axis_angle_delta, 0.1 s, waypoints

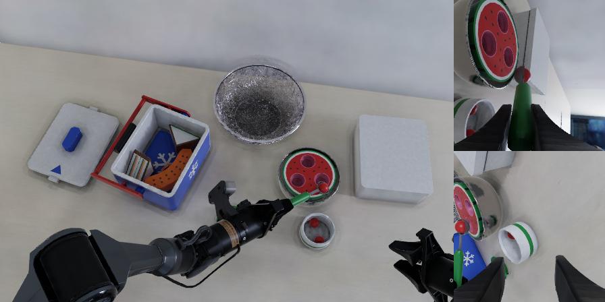R 277 -291 112, 46 57 -68, -56 -41 -72, 40. L 331 -60 131, 64 -70 -33, 8 -36 93, 16. Camera 8 -3 963, 45 7 -89, 16 -99 0

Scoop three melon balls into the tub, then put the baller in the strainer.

right position: 0.0 0.0 0.1; rotation: 0.75 0.16 -0.64 0.4; gripper: 4.0
left position: -3.1 -0.3 0.0; rotation: 0.65 -0.09 -0.75 5.5; gripper: 0.1
